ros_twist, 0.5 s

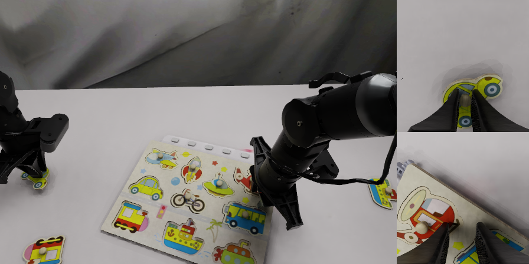R 304 -142 42, 20 14 -97, -94 -25 -23, 26. L 379 324 33, 0 0 -100, -100 4 0, 11. Camera 6 -37 477, 74 3 -67, 1 -100 -3

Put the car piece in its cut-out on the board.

right_twist: {linear: {x: 0.000, y: 0.000, z: 0.000}, angular: {x: 0.00, y: 0.00, z: 0.00}}
right_gripper: {position: 0.026}
left_twist: {linear: {x: -0.010, y: -0.135, z: 0.034}, angular: {x: -0.03, y: -0.06, z: 0.12}}
left_gripper: {position: 0.000}
